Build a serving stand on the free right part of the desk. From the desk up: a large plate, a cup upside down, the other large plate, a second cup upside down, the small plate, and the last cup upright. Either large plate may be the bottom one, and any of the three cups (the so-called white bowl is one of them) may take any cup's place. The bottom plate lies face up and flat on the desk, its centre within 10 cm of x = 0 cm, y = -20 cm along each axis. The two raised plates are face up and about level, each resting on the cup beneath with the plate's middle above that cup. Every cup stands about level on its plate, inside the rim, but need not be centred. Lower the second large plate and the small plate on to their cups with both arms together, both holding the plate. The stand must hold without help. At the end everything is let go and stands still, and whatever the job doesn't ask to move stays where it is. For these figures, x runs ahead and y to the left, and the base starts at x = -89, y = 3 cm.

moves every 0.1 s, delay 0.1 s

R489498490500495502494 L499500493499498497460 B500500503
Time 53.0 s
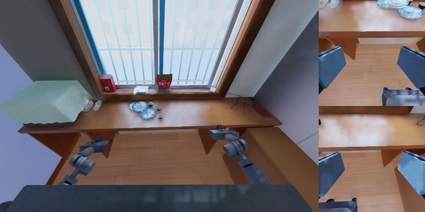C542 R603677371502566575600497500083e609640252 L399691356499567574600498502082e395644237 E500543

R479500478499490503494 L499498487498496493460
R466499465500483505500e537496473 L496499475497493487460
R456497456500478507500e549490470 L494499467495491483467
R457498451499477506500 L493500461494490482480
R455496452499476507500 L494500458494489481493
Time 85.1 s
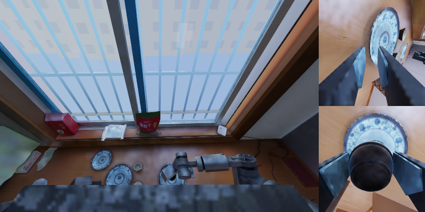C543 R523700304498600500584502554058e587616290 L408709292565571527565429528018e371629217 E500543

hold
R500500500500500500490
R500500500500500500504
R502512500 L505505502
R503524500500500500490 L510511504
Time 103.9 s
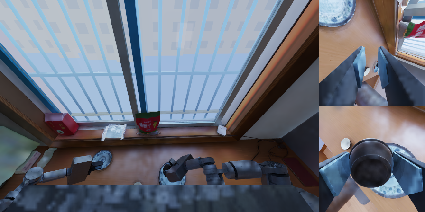C543 R516683304457589512570526566058e610617287 L404691315565562545543422545018e368629225 E500543

R510513498493506479490 L446531503499496509500
R510513497493506479504 L449531503500497508500
R510513497493506480500 L451531504500497507500
R506509499495504485490e466496501 L464522503499497505500
R504506499497503489504e474498498 L477513503500498504500
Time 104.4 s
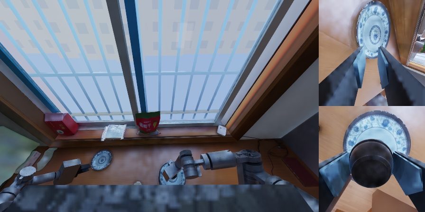C543 R523691303495600502583503556058e591613294 L377707316552570548550429549018e364627231 E500543

R501503499498502495500 L489507502e503502506
L498501500
hold
hold
hold
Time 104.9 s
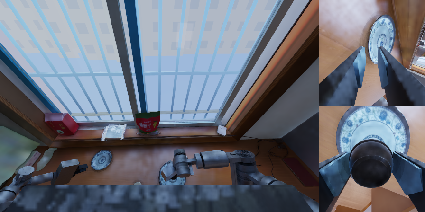C543 R523692303499600500584501555058e585613293 L375709317551571549551430549018e364627234 E500543

hold
R500511501 L503507503
R501521502 L507512507
R502526501 L510514509
R501528501 L511515510
R501522500 L509511508
R501516499 L507508507
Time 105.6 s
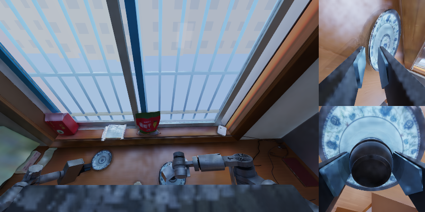C543 R524704304499600500584501554058e584615290 L379716321551571549551430549018e367629239 E500543

R500512499 L505506505
R500508499 L504504504
R500504500 L502503502
hold
hold
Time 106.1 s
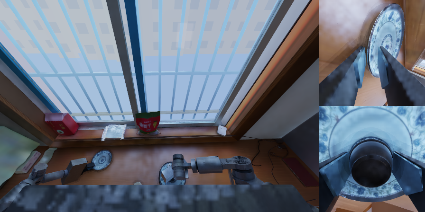C543 R524708304499600500584501554058e582616288 L380718323551571549551430549018e369629243 E500543

hold
R500500499500500500519 L500500500500500499482
R500500499500500500519 L500500500500500499482
R500500500500500500508
hold
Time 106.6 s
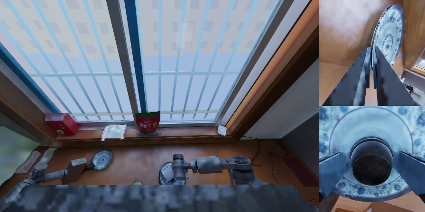C543 R523708304499600500584501554076e584616289 L381718323551571549551429549003e368629242 E500543

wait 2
R500489500 L500489500500502500498
R500477500 L500479500500503500498
R507465500499507507500 L508463498500505500498
R515457498498514514500 L517450496500506500498
R525466498497519518500 L525448495501507500498
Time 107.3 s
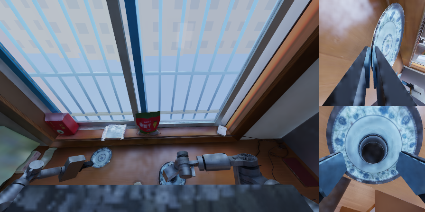C543 R526693303488599499588511545076e597616288 L385702323555570545554429545003e365628236 E500543

R528476496496523521500 L532450494501508499498
R531479495496525522460e575514454 L546467492500510499498
R531479495496524522460e569511443 L557484491500511499498
R531480493495524522460 L562492490500511499498e521513502
R531481494496524521475 L563494491501511499498e524515506
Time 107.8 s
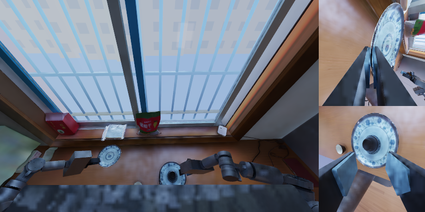C543 R540679301447585507585553502031e632620269 L410687318563570534561429534003e367629232 E500543

R525486495497517515488 L564495492501511498498
R517491496497512510495 L563496492500512498498
R508496498499506505500 L563495492500512498498
R503501498 L563495492501511499498
L564496492501511499498
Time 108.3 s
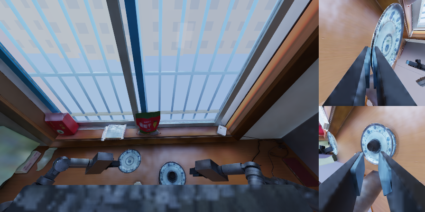C543 R548675300436575516573566484020e646618252 L445685313570568520565427520003e381635238 E500543

L564497491500511498498
Re497504496 L564498491500511498498
Re496504496 L564498492500511499498
L563499492500511499498
L563500492501510499498
